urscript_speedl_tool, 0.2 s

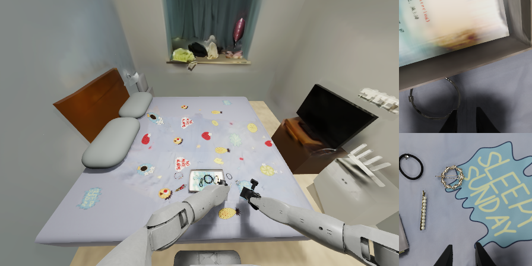R 331 917 331, 6 82 57, 89 22 -40, 19. L 155 998 316, 4 100 6, 96 -2 -29, 16. Base. Camera 1042, 0 70 71, 100 0 0

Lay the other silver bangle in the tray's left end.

speedl(in_tool([0.000, 0.000, 0.000, 0.00, 0.00, 0.00]), a=5) # right
rq_move(199) # right
speedl(in_tool([0.013, -0.002, -0.006, 0.00, 0.01, 0.00]), a=5) # left
rq_move(210) # left
set_base([0.000, 0.000, 0.00])
